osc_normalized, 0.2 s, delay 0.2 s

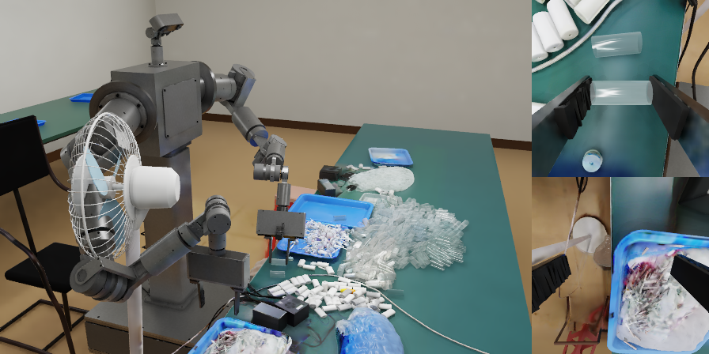R 407 -532 83, 0 -1 -100, 100 3 0, 96. L 453 -155 37, 8 -46 -88, -98 -18 0, 49. Camera 936 -1617 900, -32 88 -34, 94 34 0

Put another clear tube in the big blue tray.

[0.000, 0.000, 0.000, 0.000, 0.000, 0.000, -0.99, 0.031, 0.129, 0.257, 0.103, 0.019, 0.002, 0.22]
